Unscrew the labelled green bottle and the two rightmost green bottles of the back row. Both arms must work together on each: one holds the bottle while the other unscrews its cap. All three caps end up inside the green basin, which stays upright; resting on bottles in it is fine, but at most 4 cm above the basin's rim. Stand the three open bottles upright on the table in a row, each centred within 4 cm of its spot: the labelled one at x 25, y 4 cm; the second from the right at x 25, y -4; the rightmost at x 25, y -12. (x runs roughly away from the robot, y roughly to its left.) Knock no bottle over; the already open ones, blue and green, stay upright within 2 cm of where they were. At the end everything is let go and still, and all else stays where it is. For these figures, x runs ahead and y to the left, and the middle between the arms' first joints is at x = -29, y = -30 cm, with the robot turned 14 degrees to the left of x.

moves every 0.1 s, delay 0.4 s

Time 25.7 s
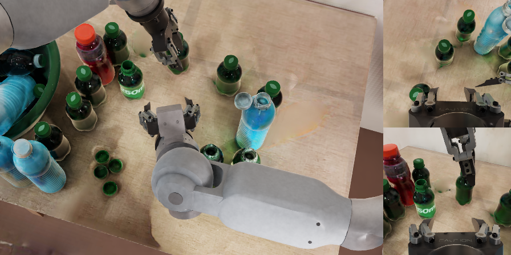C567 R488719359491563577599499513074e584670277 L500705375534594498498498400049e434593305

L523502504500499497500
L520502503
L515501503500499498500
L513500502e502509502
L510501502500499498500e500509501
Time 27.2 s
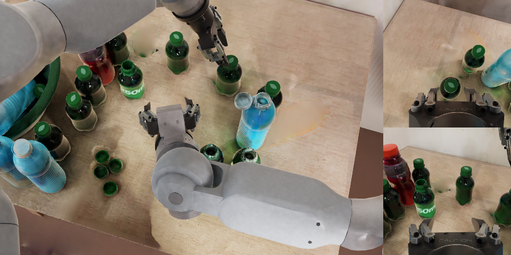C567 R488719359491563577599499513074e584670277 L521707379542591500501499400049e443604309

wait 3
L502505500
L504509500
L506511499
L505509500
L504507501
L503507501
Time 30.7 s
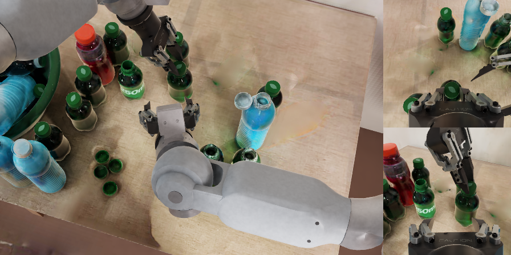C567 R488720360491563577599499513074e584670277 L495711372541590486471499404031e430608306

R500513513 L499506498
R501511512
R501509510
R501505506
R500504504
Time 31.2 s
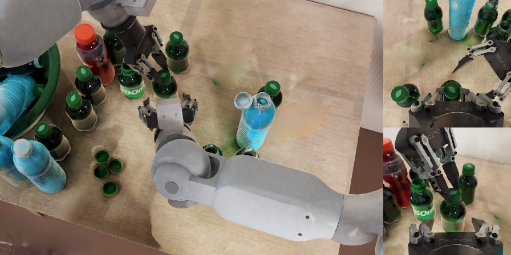C567 R487725365490563577599499513074e582670278 L489715369539590484464499407031e426609305

R499504505
R500505506
R501505506
R501505505
R500504504
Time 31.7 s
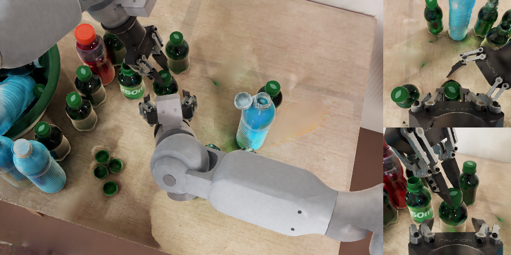C567 R487729368491563577599499513074e580670278 L489715369540590484464499407031e426610305

R500502502500500500460
R500501501500500500460
R500500501500500500460
R500500500500500500460e501496503
R500500500500500500460
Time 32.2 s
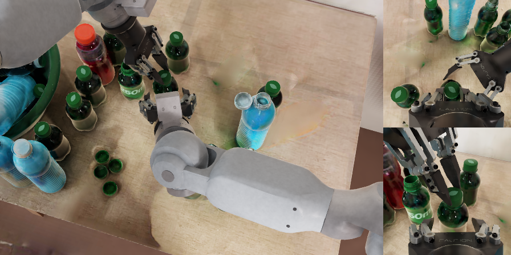C567 R487731371491563577599499513070e578670279 L489715369540590484464499407031e426610305

R500500500500500500460
hold
L501500500500497500490
L501500500500493500490
L501500500500487500490
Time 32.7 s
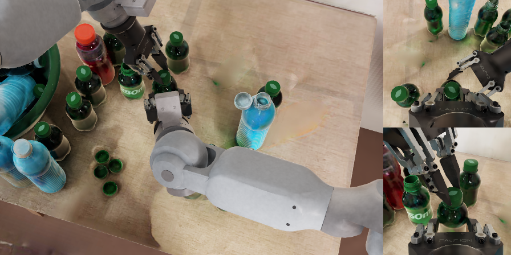C567 R487731371491563577599499513053e578669279 L489715369540590484464499407031e425610304

L501500499500482500490
L501500499500480500490
L500499498500480500490
L501499498500481500490
L501499498500481500490e480505490
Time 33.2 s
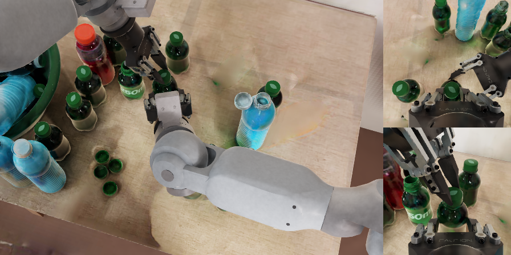C567 R487731371491563577599499513053e578669279 L489715370541590489477499403031e422609303

L501499499500481499490e481506490
L501499499500480499490
L501499499500480500490
L501499498500481500490
L501499498500481500490
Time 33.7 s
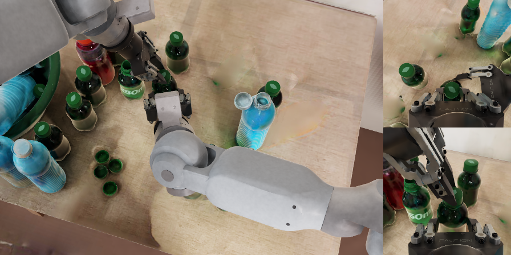C567 R487731371491563577599499513053e578669279 L489715370542591505514499401031e412608298

L501499499500480500490e495497496
L502498499500480499490e501485500
L501497498500481500490
L501496499500482501490
L502495499500481500490e502495501
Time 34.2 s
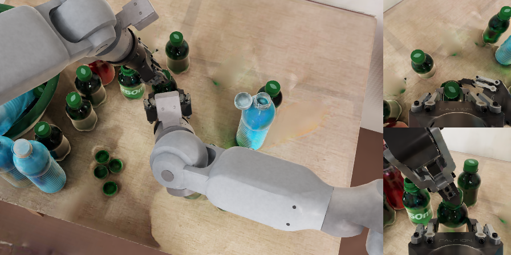C567 R487731371491563577599499513053e578669279 L488715371538590520549499413031e405611294

L502495499500481500490
L502496499501481500490
L502496499500481500490
L502496499500481500490e512489507
L502490499500484500490e512483506
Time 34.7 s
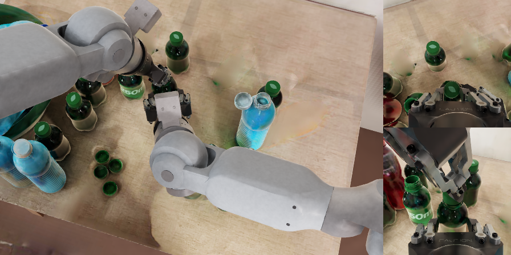C567 R486731371490563577599499513053e578669279 L488713371528590532578498437031e406608294

L501486498500488501490
L500485499500494501490
L503485499
L502490500
L501497500e502493500
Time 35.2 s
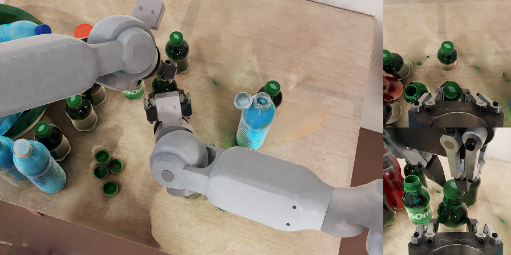C567 R487731371491563577599499513053e578669279 L487710371516590540594498466031e409605296

Le502494500
hold
hold
hold
hold
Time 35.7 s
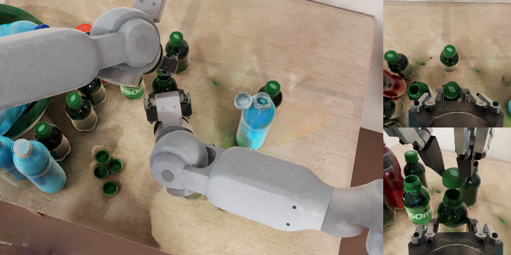C567 R487731371491563577599499513053e578669279 L487706371515590540595499469031e409602295

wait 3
R500500500500500500522 L496499499499502500490
R500500500500500500522 L491498499499505500490
R500500500500500500520 L477497500498510502490
R500500500500500500507 L469498497496515503490e487483488
R500498498 L463497498495516503490e490475487
R500497496 L461497498495516504490
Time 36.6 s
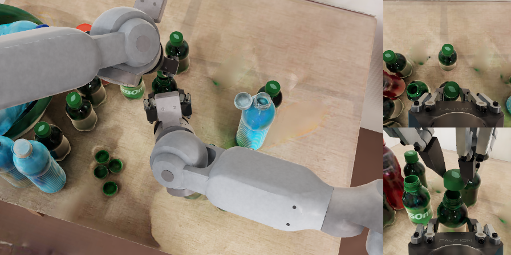C567 R487731371491563577599499513060e578669279 L488705370516591539594498466031e409600295

R500492492 L459497498495516504490
R499489488 L460497498496517505490e511465495
R499487486 L460498499496517506490e510475496
R498487485 L462498499496518506490
R498487485 L463497501497517505490
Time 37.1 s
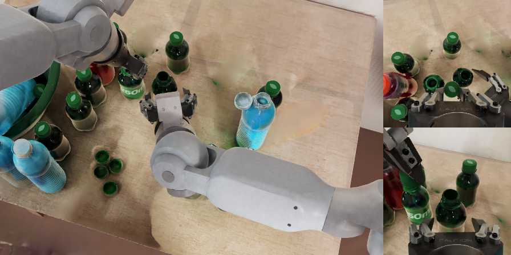C567 R487730370491563577599498513074e579669279 L474704368522594526581497441031e405590290

R498487485 L463496502497517505490
R499487485 L464497503497517506490e519484504
R500487485 L465497506498517506490e522485506
R503488485500502501500 L464498506499518507490
R505489485500503501500 L463499506499517506490
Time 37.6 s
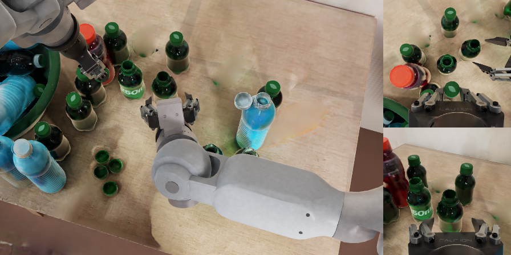C567 R488724364491563577599498513074e583669278 L456703365521597511557497418031e409580288

R508493487499504501500 L466499508499517506490
R512495489499505501500 L466500509499517506490
R515498491499506501500 L468501509499517507490
R515500492499507501500 L467501510500517507490
R515500493499507501500 L468508510500518506490
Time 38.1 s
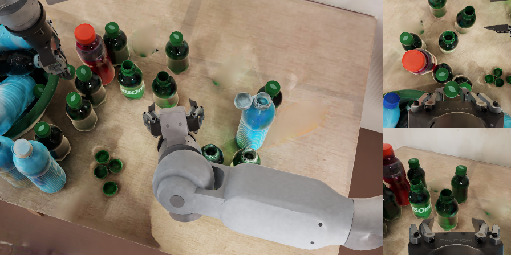C567 R491719358494563578600498509074e585669277 L440701366514599502527498404031e416576291

R515501493499507501500 L467514509500517507490e498515506
R513501495499506501500 L476525505500511506490e498520508
R510501496499505501500 L489532505501506503490
R509501496499504501500e499508492 L493534502501504502490
R505501497e499507493 L496521501500503501490
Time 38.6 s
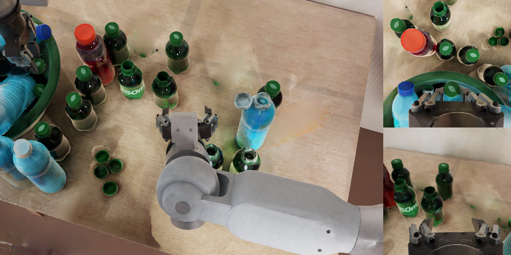C567 R500718354503564577600498497074e587671274 L424703370502600498495498400031e419579294

R503501497500502500500 L497517502
R502499499 L498518503501500501490
R500500498 L500519500
R500499499 L500514500
R500499499500501501500 L500512501
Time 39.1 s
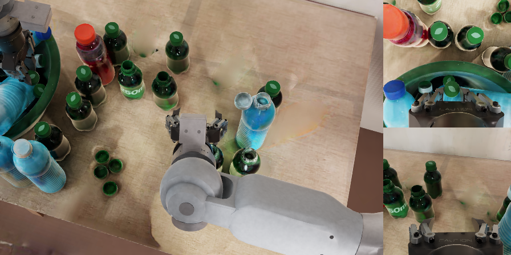C567 R505719353508565576600499490074e588673272 L418716371497600498485497401031e419588298

R500499499 L500510501
L501505502
R498500499 L501504501500500501490
R498500499 L501506501
R498500499 L501509500e497508501
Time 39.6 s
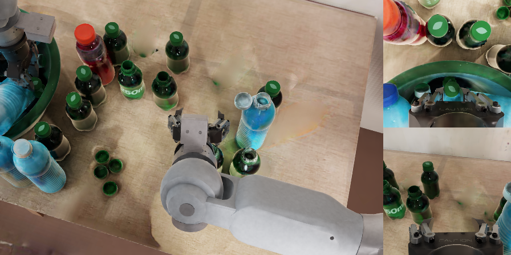C567 R506719353510565576599498489074e588674271 L418724370496600498485498401031e420593300

R498500499 L500508501e496508500
R498499499 L499505500501500500514
L498502500501500500510
L499501499500500500508
hold
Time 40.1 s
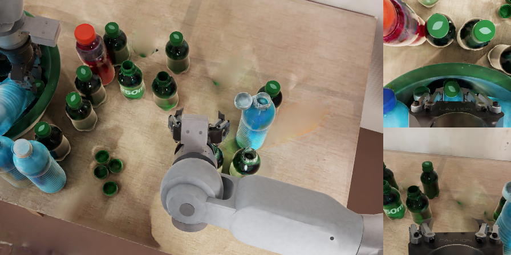C567 R506719353510565575599499488074e588674271 L418727371495600498485497401031e421595300

hold
hold
hold
hold
L500493500
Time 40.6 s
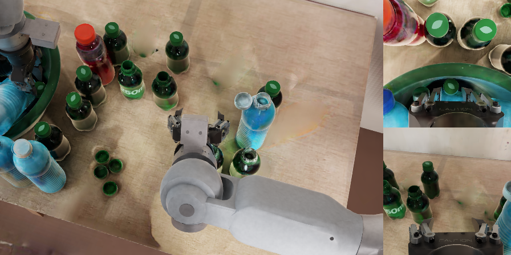C567 R506719353509565576599499489074e588674271 L418728371495600499485498401039e420595300

L500484500
L500464501500500499500
L499451499500499498500
L508446499500497497511
L518449495499495496511
L529469492499492496508e491485489
L535487493500490496500e492495493
L538499489499490496500
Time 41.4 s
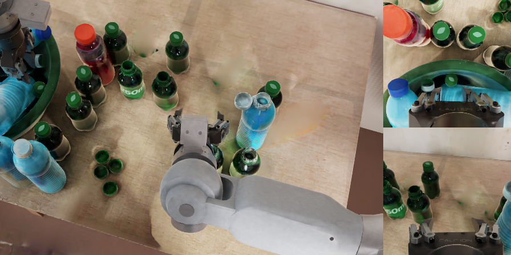C567 R506719353509565576599499489074e588674271 L419712371497600499486498401040e418587297

L527498493500493497500
L527498495500493497500
L533500495500491497500
L539500494500491497500
L528500495500494498500
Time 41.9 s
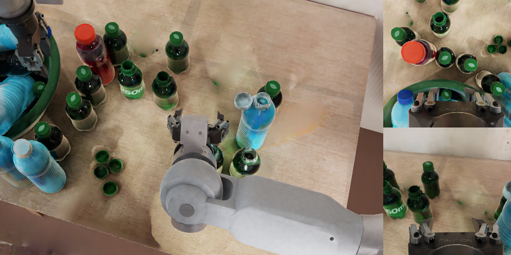C567 R506719353509565576599499489074e588674271 L433701369503600498501498400049e416580293

L527501496500494498500
L532501498501492497500
L540502496501492497500
L527502496500494498500
L528502497500495498500
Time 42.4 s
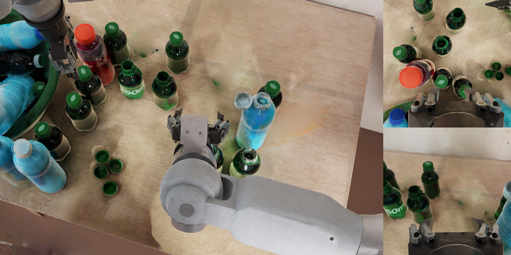C567 R506719353509565576599499489074e588674271 L447700367508600499516498401049e417579293

L532502499500493498500
L540503497500493498500e522495508
L528502498500495498500e523491505
L523502499501496500500
L527503501501493499500
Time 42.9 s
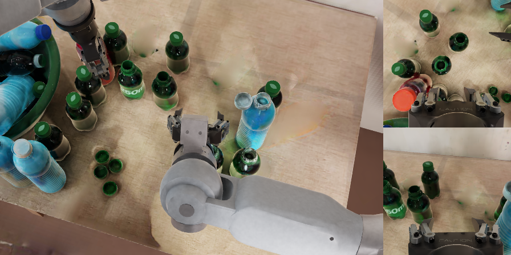C567 R506719353509565576599499489074e588674271 L462701367512599502529498404049e420580295

L539503498500493498500
L527502499500496499500e523494504
L527502501501496499500e526492504
L528502503502494499500
L535503500501493498500
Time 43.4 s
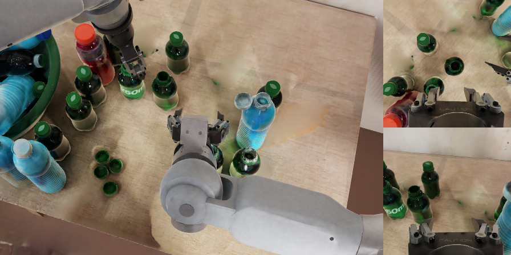C567 R506719353509565576599499489074e588674271 L478702368515599504540498408049e429579298

L526502499500495499500e522497503
L526502500501495499500e527494502
L528502504502494499500
L535503501501493499500
L525502500501495499500
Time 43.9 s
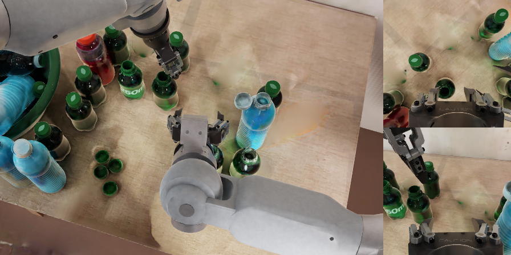C567 R506719353509565576599499489074e588674271 L494703368518598507549498413049e438579301

L526501500501496499500
L530503502501494499500e524502502
L538504500501493499500e529504502
L525502501501495499500
L524502500501495499500
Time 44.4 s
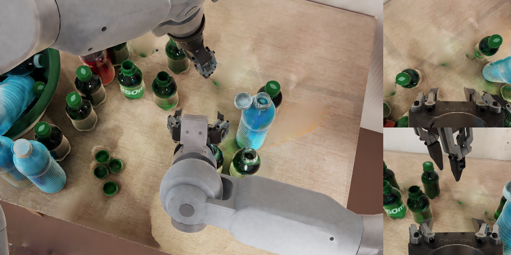C567 R506719353509565576599499489074e588674271 L508704369519598511558498418049e449579303

L530502499502493499500
L539503494501494498500
L527502497501496499500
L521502495501495499500e504509503
L521501492502495499500e499510504
